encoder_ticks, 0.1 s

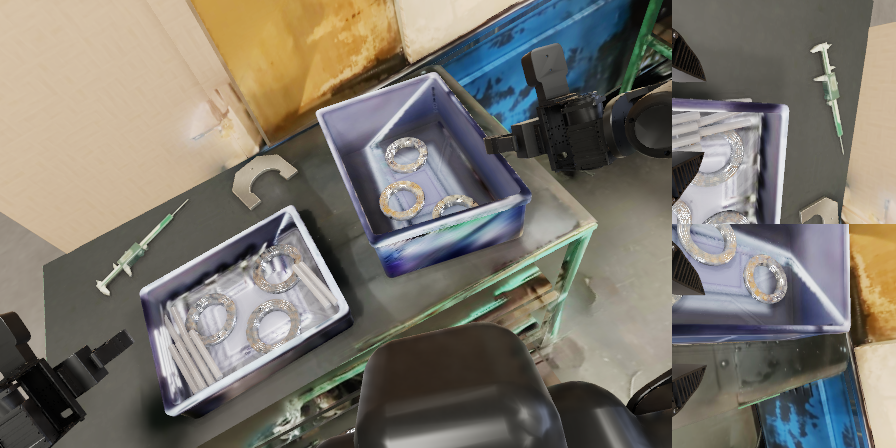R joints 36 -115 -44 -116 -140 27 -34, 541 -236 196, 68 20 -70, 15 -98 -14, 55. L joints 58 64 97 -114 154 72 65, 328 513 225, 65 8 -76, 27 -95 14, 55. Camera -3 -1 875, 56 12 -82, -16 -95 -25
2454,735,1547,726,459,2350,1656,55,2713,2780,3149,751,3798,2872,2784,55

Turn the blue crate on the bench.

2454,735,1548,725,460,2349,1658,56,2714,2785,3146,750,3797,2866,2784,56
